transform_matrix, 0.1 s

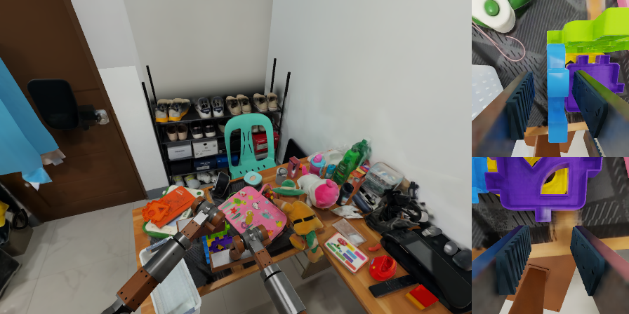R 427 3 64, 24 7 -97, 27 -96 0, 35. L 508 112 113, 19 6 -98, 27 -96 0, 35. Base. Camera 58 -1 920, 75 -2 -66, -1 -100 1
right matrix: 0.931 0.272 0.244 0.427 0.263 -0.962 0.070 0.003 0.254 -0.001 -0.967 0.064; gripper: 0.035
left matrix: 0.942 0.275 0.194 0.508 0.269 -0.962 0.055 0.112 0.202 0.000 -0.979 0.113; gripper: 0.035
base: 0.000 0.000 0.000

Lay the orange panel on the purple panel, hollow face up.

right matrix: 0.929 0.274 0.251 0.410 0.264 -0.962 0.071 -0.030 0.261 0.000 -0.965 0.093
left matrix: 0.945 0.261 0.195 0.508 0.256 -0.965 0.050 0.115 0.202 0.003 -0.979 0.139; gripper: 0.036
base: 0.000 0.000 -0.001
